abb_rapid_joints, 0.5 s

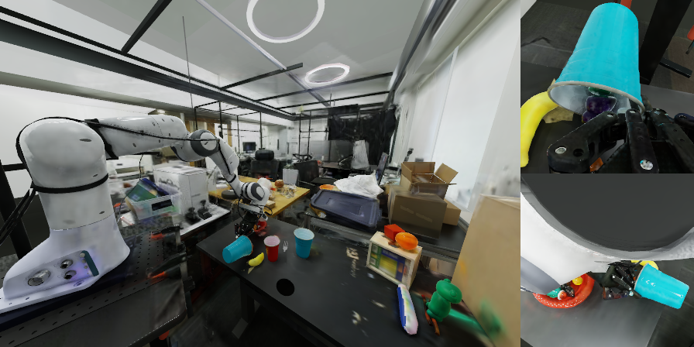R joints 20 78 -14 -66 3 89 -21, 454 35 64, -76 -33 -56, -45 89 9, 8. Camera 175 -564 559, 57 80 -21, 81 -58 -1
MoveAbsJ [20.5,78.0,-14.2,-66.4,2.5,88.8,-21.4], vmax, fine, tool0;
g_MoveTo 7.6;

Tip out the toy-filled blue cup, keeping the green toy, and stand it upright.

MoveAbsJ [19.3,79.5,-12.8,-64.1,2.6,88.4,-21.4], vmax, fine, tool0;
g_MoveTo 0.0;
